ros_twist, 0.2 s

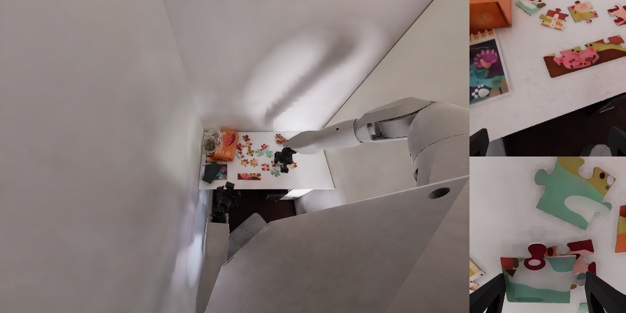R 315 -485 51, -2 0 -100, 71 70 -1, 60. L 359 -101 122, 40 -65 -65, -85 -53 0, 89. Base. Head -38 65. Camera 183 7 983, 35 -27 -90, -62 -79 0

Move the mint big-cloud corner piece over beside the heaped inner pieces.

right_twist: {linear: {x: 0.014, y: -0.160, z: -0.001}, angular: {x: -0.05, y: 0.02, z: -0.17}}
right_gripper: {position: 0.055}
left_twist: {linear: {x: 0.000, y: 0.000, z: 0.000}, angular: {x: 0.00, y: 0.00, z: 0.00}}
left_gripper: {position: 0.089}
cmd_vel: {linear: {x: 0.000, y: 0.000}, angular: {z: 0.00}}
head: {pan: 0.00, tilt: 0.00}
